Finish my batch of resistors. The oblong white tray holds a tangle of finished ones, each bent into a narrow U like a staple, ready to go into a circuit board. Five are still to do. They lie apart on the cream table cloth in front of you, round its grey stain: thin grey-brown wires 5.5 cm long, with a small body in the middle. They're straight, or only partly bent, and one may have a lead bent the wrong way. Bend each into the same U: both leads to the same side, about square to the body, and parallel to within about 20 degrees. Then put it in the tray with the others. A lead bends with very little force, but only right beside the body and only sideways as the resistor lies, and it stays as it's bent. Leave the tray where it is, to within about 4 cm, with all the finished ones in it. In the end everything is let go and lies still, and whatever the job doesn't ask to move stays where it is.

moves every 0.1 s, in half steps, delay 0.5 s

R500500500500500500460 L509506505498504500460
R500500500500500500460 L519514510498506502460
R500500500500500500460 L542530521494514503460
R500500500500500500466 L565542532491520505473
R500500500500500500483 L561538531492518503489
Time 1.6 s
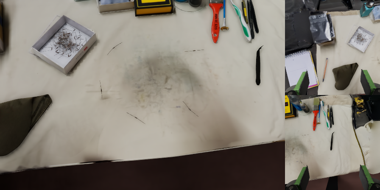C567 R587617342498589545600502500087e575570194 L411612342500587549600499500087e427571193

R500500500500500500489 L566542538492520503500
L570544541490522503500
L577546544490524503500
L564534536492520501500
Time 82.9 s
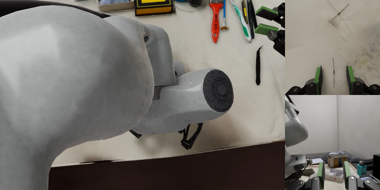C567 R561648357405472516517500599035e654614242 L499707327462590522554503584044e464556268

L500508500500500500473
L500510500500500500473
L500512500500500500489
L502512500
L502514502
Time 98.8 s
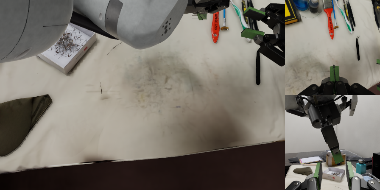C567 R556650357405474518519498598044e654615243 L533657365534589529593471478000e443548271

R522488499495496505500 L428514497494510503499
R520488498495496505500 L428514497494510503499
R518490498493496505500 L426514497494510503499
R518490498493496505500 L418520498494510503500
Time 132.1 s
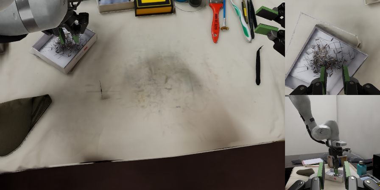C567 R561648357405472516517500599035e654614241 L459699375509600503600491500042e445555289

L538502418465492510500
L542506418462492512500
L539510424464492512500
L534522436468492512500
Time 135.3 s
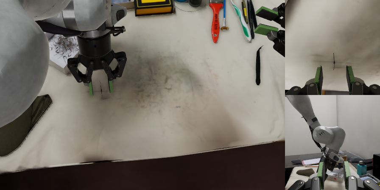C567 R561648357405472516517500599035e654614241 L479707342505590456599502516043e455560292

L500510504
L500508504
L500508504
L500506504
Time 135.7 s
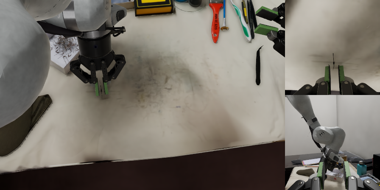C567 R561648357405472516517500599035e654614241 L479707342506589455599502517016e456561292

L500506504
L500506504
L500504504
L500504504
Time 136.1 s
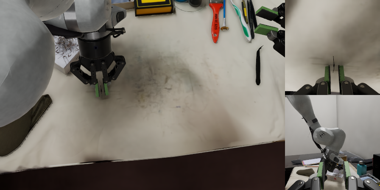C567 R561648357405472516517500599035e654614241 L479708342506589455599502517016e456561293

L500504504
L500504504
L500504504
L500504502
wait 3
L498504500502498502487
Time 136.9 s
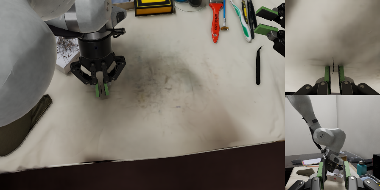C567 R561648357405472516517500599035e654614241 L479709342506589455599502517016e456562293

L498502500502498502487
L498504500502498502487
L497504496
L497504496
L497506496
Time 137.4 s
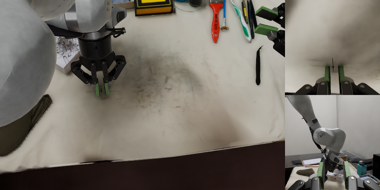C567 R561648357405472516517500599035e654614242 L479709343506589456599502517016e456562293

L497506496
L497506496500500502490
L497506496
L497506496
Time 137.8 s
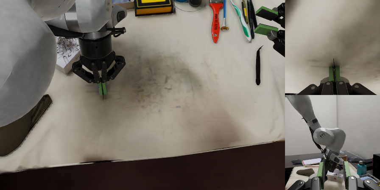C567 R561648357405472516517500599035e654614242 L479709343506590456599502517003e456562293

L497498496
L497490496
L508470497500500500500
L520448500500502498500
L550420506501506492500
L575394511499510488500
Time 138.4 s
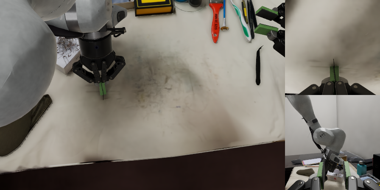C567 R561648357405472516517500599035e654614242 L479709343506590456599502517000e456561293

L601376514498514486500
L615372516498518484500
L621374519498520484500
L621380519498520484500
L620382521498520484500
L622384521498518482500
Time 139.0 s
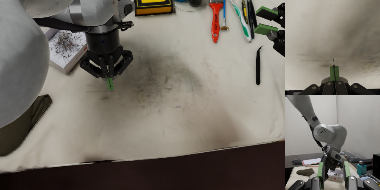C567 R561648357405472516517500599035e654614242 L491699346511590457599494513000e455560291

L624386521496518481500
L624388523496518481500
L624394527496518481500
L625398529496518481500
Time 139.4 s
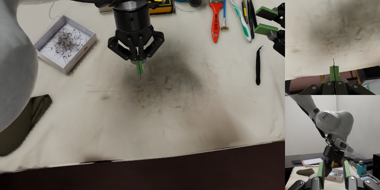C567 R561648357405472516517500599035e654614242 L510684349515589456599484503000e455559289

L623402531494518481500
L619406530494520483500
L610416525496518485500
L602424520495514489500
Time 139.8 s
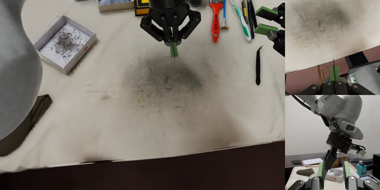C567 R561648357405472516517500599035e654614242 L527670352520587456597475495000e456560289

L577444511497510494500
L552458506496506498500
L530468502496504500500
L520470498
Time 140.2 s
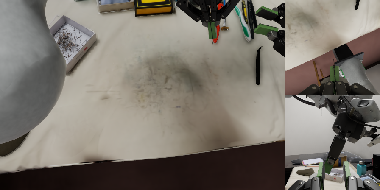C567 R561648357405472516517500599035e654614242 L547656355526585453593465487000e461565293

L515470496
L515470494
L515470494
L511474493
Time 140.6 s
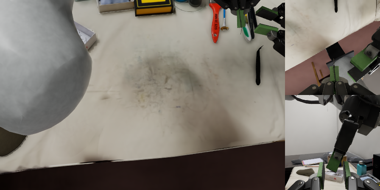C567 R561648357405472516517500599035e654614242 L555652357527584453591462484000e465569296

L507476495
L503478494
L501478494496502503500
L499478494
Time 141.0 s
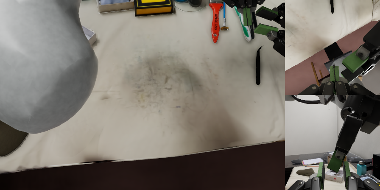C567 R561648357405472516517500599035e654614242 L558651357527584453591462484000e466570297

L499478494
L498482498
L498490500
hold
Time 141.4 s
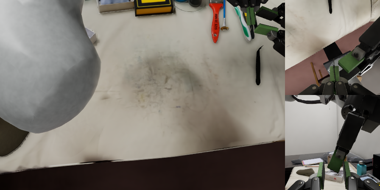C567 R561648357405472516517500599035e654614242 L559650357527584453591462484000e466571297

hold
hold
hold
hold
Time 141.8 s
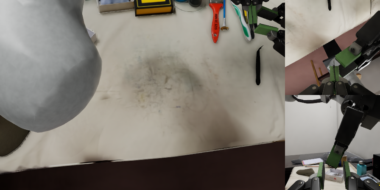C567 R561648357405472516517500599035e654614242 L559648356526583451591462484000e466572298

hold
hold
R496502503
R489504507
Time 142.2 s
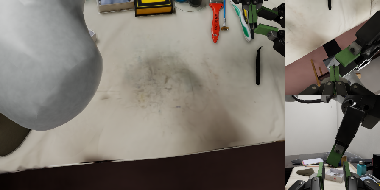C567 R561648357405472516517500599035e654614242 L559648356526583451591462484000e467572298

R481506508
R477508509
R474510511
R474512513
R478508513
R476508513
R474506513
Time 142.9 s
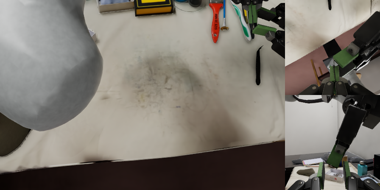C567 R559648356405472515516500599035e654614243 L559648356526583451591462484000e467572298

R476506511
R474506511
R473506511
R474504511
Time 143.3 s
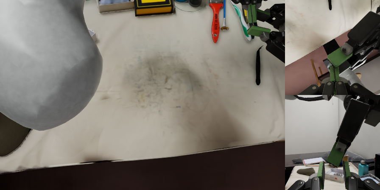C567 R557650357405473515515500599035e654615245 L559648356526583451591463484000e466572298

R476502513
R480500512
R483500510
R485498508
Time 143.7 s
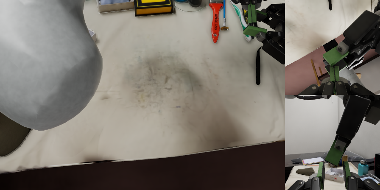C567 R556651358405473515516500599035e655616246 L558648356525583451591463484000e466572298

R487498508
R487498508
R491498509 L498500504
R493498507 L495500505
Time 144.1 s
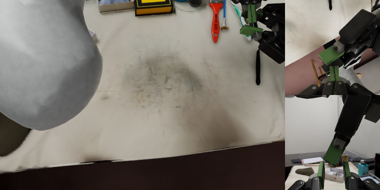C567 R555651358405473515516500599035e655616247 L559648356525583451591463484000e467572298

R498496504 L495502505
R500496502 L495502505
R500496500 L495502505
R502496498 L496502503
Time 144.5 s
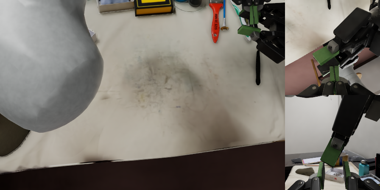C567 R553652359405473515515500599035e655617248 L559648355525583451591463483000e467572298

R502496496 L496502502
R502498496
R502498496
hold
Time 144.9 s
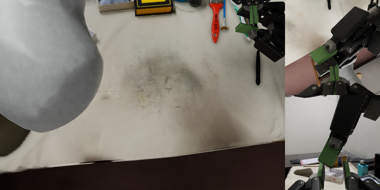C567 R553652360405472516517500599035e655618248 L559648356525583451591463483000e467572298

R502498498500500498475
R502500498500500498475
R500500498500500498476
R498498496500498500493
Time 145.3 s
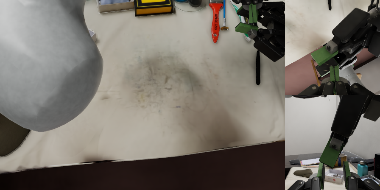C567 R553651360405472516517500599035e655618248 L559648356525583451591463484000e467572298

L498500496
hold
hold
hold
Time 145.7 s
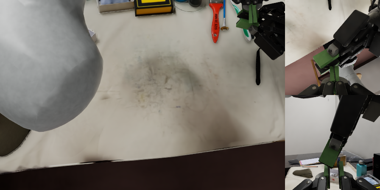C567 R553651360405472517518500598010e655618247 L559648356526584451591463484000e467572298

R500500498500498500534
R500500498500498500534
R500500498500498500533
R500502500500500498519
R500504500500500498506 L502496498
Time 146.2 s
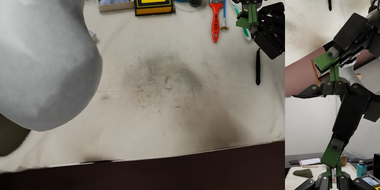C567 R553651360405472517518500598010e655618247 L559648356526584451591463484000e467572298

R500504500 L502496498
R500506500
R500506500
R500506500
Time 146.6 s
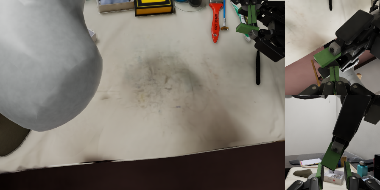C567 R553651359405472516517500599044e655618247 L558648356525583451591463484000e466572298

R500504500
R500504500
hold
hold
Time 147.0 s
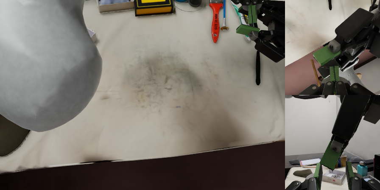C567 R553651359405472516517500599044e655618247 L559648356525583451591463484000e466572298

hold
hold
R500502500494502501500
R498500498490504503500
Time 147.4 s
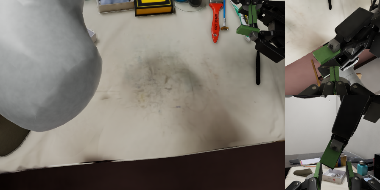C567 R553651359405473516517500599044e655617247 L559648356525583451591463484000e466572298

R498500496477508505500
R499498492465514506500
R497496488455518507500
R500494482449520508500
R499490478447520508500
R499490478444518509500
R498492480444518509500
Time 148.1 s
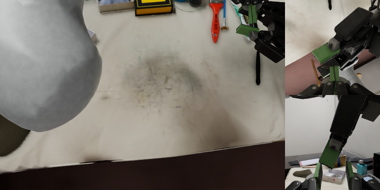C567 R553651360406472521520506598044e654616245 L559648356525583451591463484000e466572298

R496494481444518509500
R496494483447518508500
R496492483449516508500
R498494486459512507500
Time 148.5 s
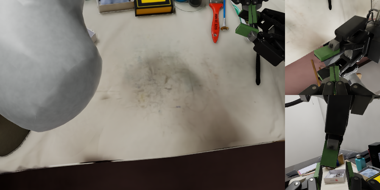C567 R553651358411475539530532590044e652611236 L559648356525583451591463484000e466572298

R499494488467510506500
R503496492479506506500
R502494498487504505500
R504494500491502505500
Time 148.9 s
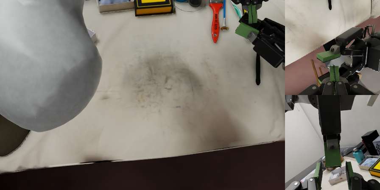C567 R552650356416482551536552577044e649606229 L559648356525583451591463484000e466572298

R503492504494502503500
R503492504494502503500
R504492502
R502492502
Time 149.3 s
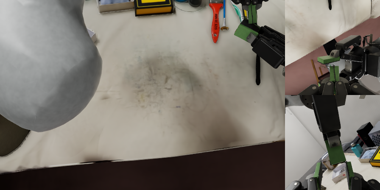C567 R552650354418488556538560570044e647603225 L559648356525583451591463484000e466572298

R502494500
R500496500
hold
hold
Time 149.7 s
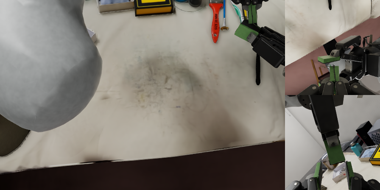C567 R552650355418489556538563568044e646602224 L559648356525583451591463484000e466572298

R500496502
R500496502
R500496502
R500496502
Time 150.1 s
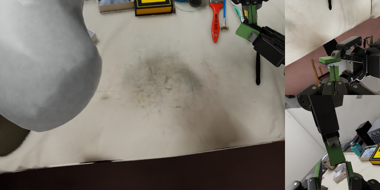C567 R552650355418489557538563567044e646602223 L559648356525583451591463484000e466572298

R500498502
hold
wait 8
R500500502498502502489
R500500502494502501489
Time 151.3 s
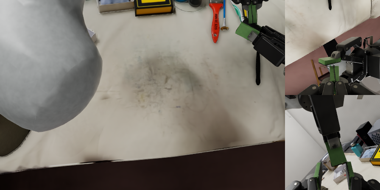C567 R552649355419488557538563568044e646603223 L559648356525583451591463484000e466572298

R500498502494502501490
hold
R498496500
R498496500
R498496498
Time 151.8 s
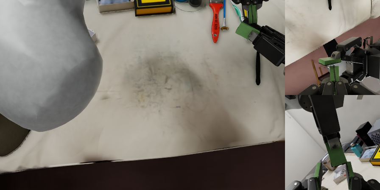C567 R553650355419488558538564567034e646603223 L559648356525583451591463484000e467572298

R498496498
hold
hold
hold
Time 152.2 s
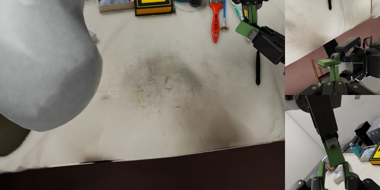C567 R553650355419489558538565566034e646603223 L559648356525583451591463484000e467572298

hold
hold
hold
hold
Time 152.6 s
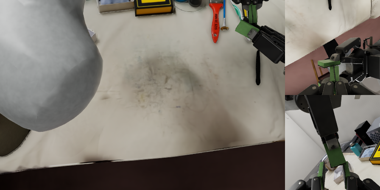C567 R552649355419489558538566565034e646603223 L559648356525583451591463484000e467572298

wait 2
R500500498498500500500
R498500496496502502500
R499500494494502501500
R497500492492502501500
R497502494
R498502496e494484499
R498504498e498484504
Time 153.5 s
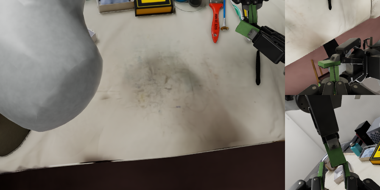C567 R552649355420489559538566564034e646603222 L559648356525583451591463484000e467572298

R498504498
R498506498
R498506498
R498506498
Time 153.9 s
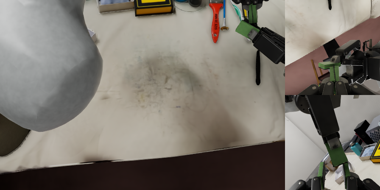C567 R552649354420490560538568562034e645602221 L559648356525583451591463484000e467572298

R498506498
R498506498
R498504498
hold
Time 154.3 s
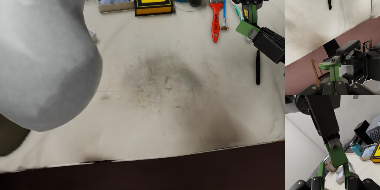C567 R552648354421490560538569562034e645602221 L559648356525583451591463484000e467572298

hold
hold
hold
hold
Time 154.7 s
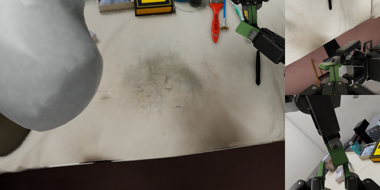C567 R552649354420491560538569561034e645601221 L559648356525583451591463484000e467572298

R500502502506500499511
R502504504510498499510
R503506504519494496510
R507510509527490495500
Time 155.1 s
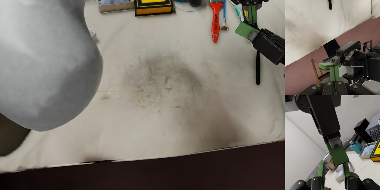C567 R552649354420491560538569562034e644600221 L559648356525583451591463484000e467572298

R510512513535486492500
R512512518541482491500e529522560
R510512519545480491500e532528568
R508512519548480490500
